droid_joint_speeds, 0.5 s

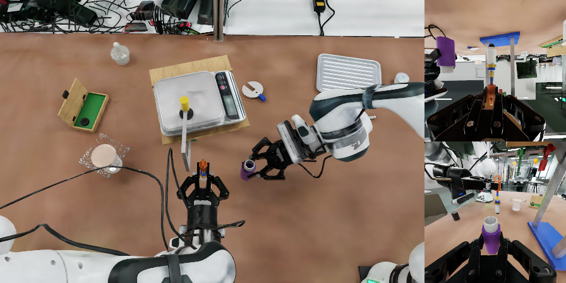R joints -30 24 64 -141 77 136 -148, 309 -94 159, -30 86 -40, 94 33 1, 40. L joints -114 17 26 -130 81 102 37, 276 39 258, 99 3 -13, -3 100 2, 22. Camera 3 0 1023, 42 2 -91, 3 -100 -1

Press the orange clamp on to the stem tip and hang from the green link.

[0.00, 0.00, 0.00, 0.00, 0.00, 0.00, 0.00, 1.00, 0.08, 0.01, 0.06, 0.01, 0.10, 0.09, 0.00, 1.00]
